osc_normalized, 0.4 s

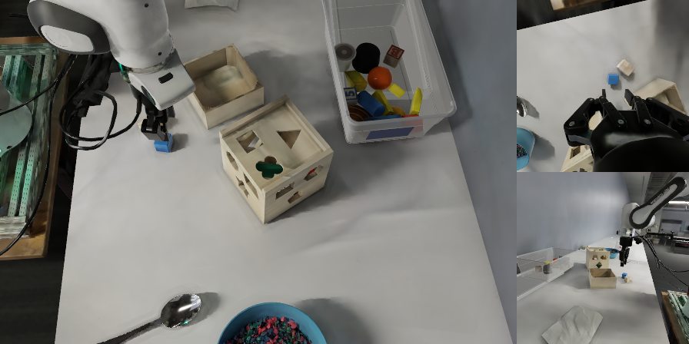R 395 -127 90, -2 1 -100, 19 98 1, 48. Camera 533 -614 842, 3 45 -89, 100 -7 0

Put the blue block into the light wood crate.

[-0.003, 0.002, 0.002, 0.007, -0.002, -0.009, -0.07]
